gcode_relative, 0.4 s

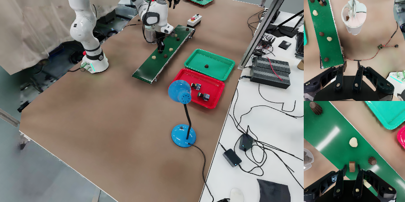R 376 -206 81, 0 -1 -100, 71 -71 1, 42. L 266 229 216, -5 -17 -98, -96 27 0, 42. Camera 851 -1154 861, -30 50 -81, 87 49 -2

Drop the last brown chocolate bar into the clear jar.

T1 G91 G1 X0.7 Y0.4 Z0.5 A0.4 B0.6 C-0.2 S0.2
T2 G91 G1 X0.0 Y0.0 Z0.0 A0.0 B0.0 C0.0 S41.8
